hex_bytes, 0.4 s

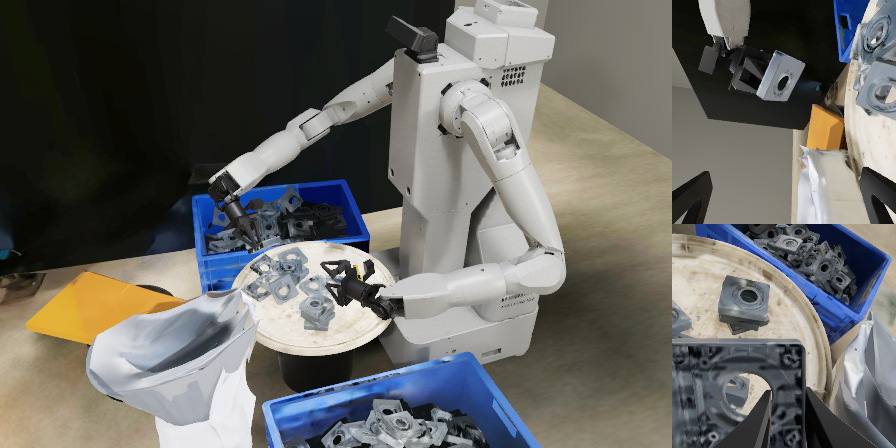R -245 1133 1548, 56 55 -62, -58 -28 -76, 20. L -26 1144 1409, -77 4 63, 14 99 10, 89. Camera 1352, 0 56 83, 100 0 0

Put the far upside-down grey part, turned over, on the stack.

9837B9902685B17872F1E86B7A7A729FB85EA63026
